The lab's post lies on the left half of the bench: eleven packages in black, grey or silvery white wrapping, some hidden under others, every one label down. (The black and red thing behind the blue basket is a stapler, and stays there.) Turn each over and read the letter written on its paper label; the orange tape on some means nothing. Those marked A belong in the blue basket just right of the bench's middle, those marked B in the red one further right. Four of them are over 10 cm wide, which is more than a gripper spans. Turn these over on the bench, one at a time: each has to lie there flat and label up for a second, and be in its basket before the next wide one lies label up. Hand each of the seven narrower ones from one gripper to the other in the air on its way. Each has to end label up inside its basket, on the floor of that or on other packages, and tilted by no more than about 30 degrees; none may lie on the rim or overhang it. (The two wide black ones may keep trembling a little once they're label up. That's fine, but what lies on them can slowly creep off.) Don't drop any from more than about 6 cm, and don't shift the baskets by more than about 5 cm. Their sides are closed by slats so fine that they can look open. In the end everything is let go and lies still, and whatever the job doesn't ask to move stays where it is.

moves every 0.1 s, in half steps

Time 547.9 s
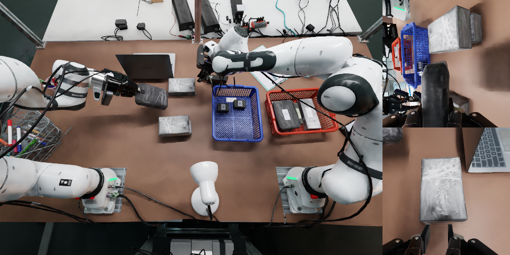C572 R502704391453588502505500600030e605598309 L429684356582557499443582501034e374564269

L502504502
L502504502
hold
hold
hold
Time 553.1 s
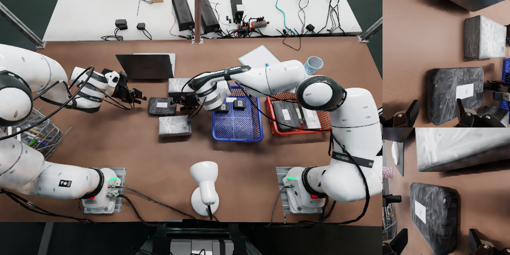C572 R464723355418557500557582496089e599622318 L420715362565576503576435502059e378572287

R490502506 L457506463496508506460
R492504504 L461504467498508504460
R492504504 L464504469498508504463
R494506502 L466506471500508504477
R494506502 L468508471498510506493
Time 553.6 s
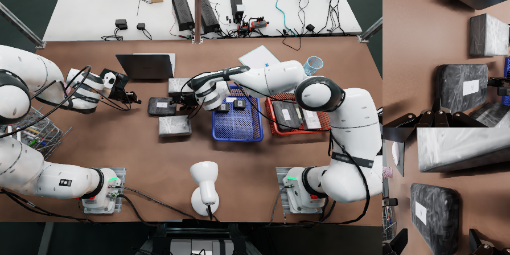C572 R463723356418557501557582497089e598622318 L415716360566575502575434502000e376572287

R494506502 L468508471498510506500
R494508502 L472508474498508506500
R494508502 L478506476498508504500
R494508502 L482506476498508504500
R496506502 L484506476498508506500
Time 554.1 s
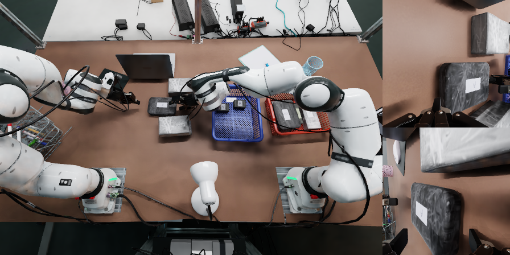C572 R463723356418557501557582500089e597622317 L414716359566575501575434501000e376572287

R500506500 L484506476498508506500
R500500500500500500500 L500500500500500500500
L500500500500500500500
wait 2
L512514502
R500502500 L522532504500500502500
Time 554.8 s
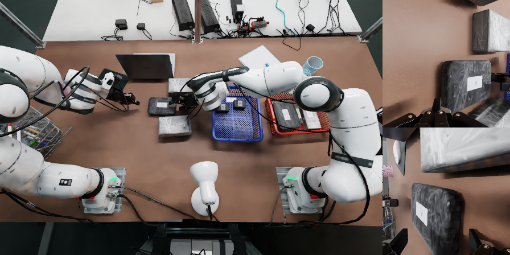C572 R462723356418557501557582500089e597623317 L413717358566575500575434500000e376572288

R500504500 L534546505
R500504500 L544556509500500504500
R500506500 L554550515
R500508500 L562542519
R502508500 L566528521
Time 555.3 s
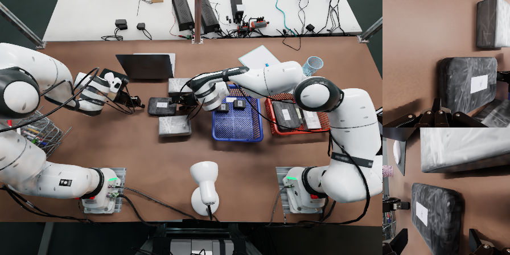C572 R462723356418557501557582500089e597623317 L419723357565576498576435500000e378575293

R502508500 L564518521
R502508500 L560510519504498502500
R502508500 L558508517504496502500
R502508500 L558506515504496502500
R502508500 L560508515502496504500
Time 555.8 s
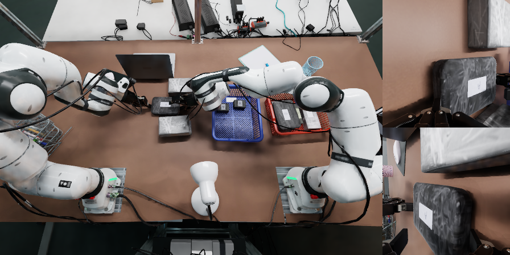C572 R462723356418557501557582500089e597623317 L429724357565576498576435498000e381576294

R502508500 L548508513502496504500
R502508500 L542506513
R500498500 L534506513500494500500
R500488500 L530506510498494500500
R498472500 L528506510498494500500
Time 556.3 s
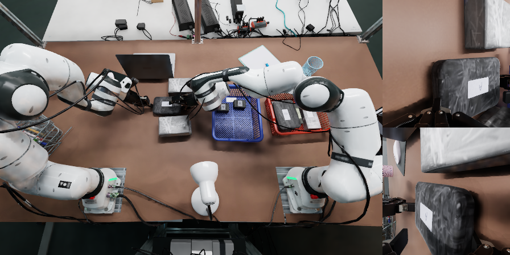C572 R462723356418557501557582500089e597622317 L432725358565576499576435498000e382576294

R496456500 L524506508
R492442500 L518506506
R490428498 L508506504
R488420496 L498504502
R490418494 L492502500
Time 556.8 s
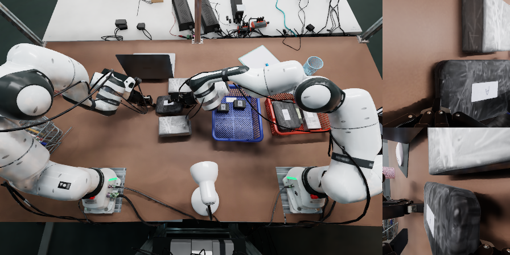C572 R461719357418557502557582499089e596621316 L435726359564576499576436500000e384578295

R496432494 L492500500
R502448492 L492496500
R506460492498496500460 L494494500
R508468490498496500460 L494494500
R508468490498496498460 L494494500
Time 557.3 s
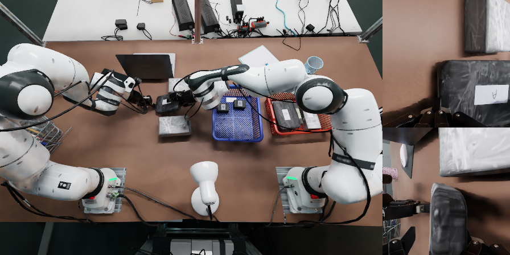C572 R460716357418557502557582499063e596618315 L435726359564577499577436500000e384578296

R506464488498496500460 L498494498
R506466490500498498460 L498494498
R508472492502498498460 L498494498
R508480496502500498460 L498494498
R506488498500500500461 L498494498
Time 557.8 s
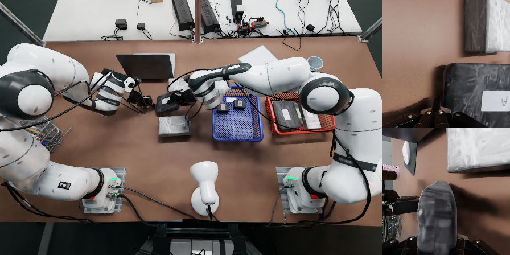C572 R460711355418558501558582500040e596614314 L435726359564577499577436500000e384578296

R504496502500500500461 L498494498
R502502504 L498494498
R500504504 L498494498
R498502504 L498496498
R496500502 L498498498
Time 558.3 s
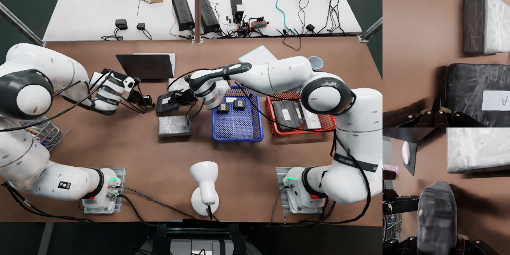C572 R461711356419558501558581500040e596612313 L435725360565576500576435500000e383577295

R496480502 L484494496
R496460502 L468490495
R502422502 L444466495
R508388502 L424444491
R528362498 L416410489
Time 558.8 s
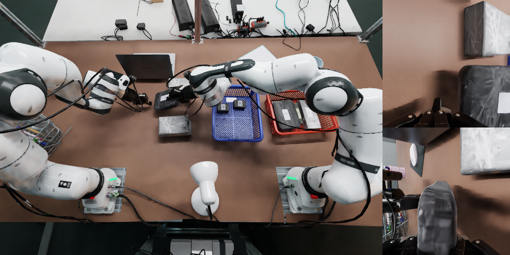C572 R460704356418557500557582498040e597609312 L430723361565576500576435500000e381576294

R546350495 L418384485
R556378493 L444406483
R558416491 L468442479
R554452491 L486480478
R542476493 L494506478496502506500
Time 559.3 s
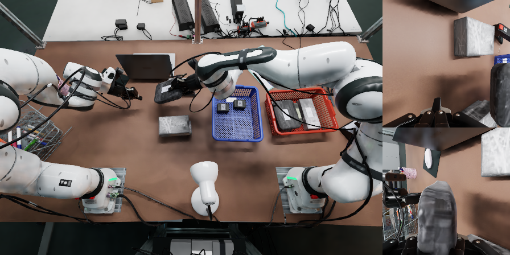C572 R467681356418557501557582499039e604591302 L420706361566575502575434500000e376568280

R530484496 L496514484496504506500
R522484498 L496514490496504506500
R516480498 L498510496498502506500
R516476498 L500508500
R514474498 L500506502
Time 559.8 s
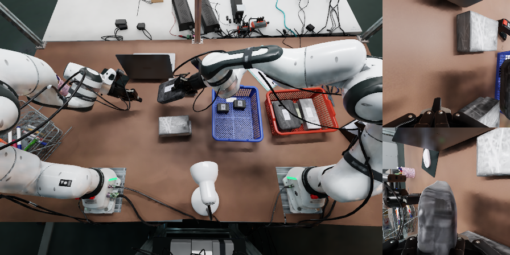C572 R470679356418558501558582499039e606588301 L420707359565576500576435500000e376568280

R514474498 L500506504
R510478498 L498506504
R508482498 L498504504
R504486498 L498504504
R502488498 L498504502
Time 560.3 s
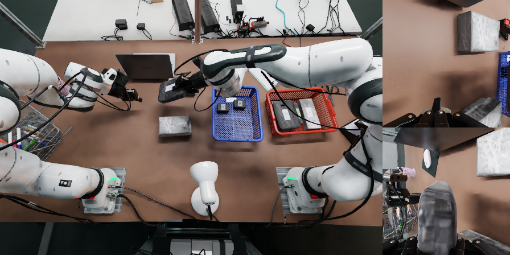C572 R471677356419558501558581499039e607586300 L420708359564577500577436499000e377568280

R502488498
R502488500
R502488500
R500490498
R500494498
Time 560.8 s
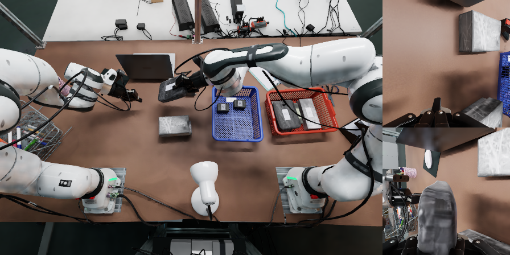C572 R472676356418558501558582499039e608586299 L419708359564577500577436500000e377568280

hold
hold
hold
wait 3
R528502500 L500490508
R558502501 L500482512
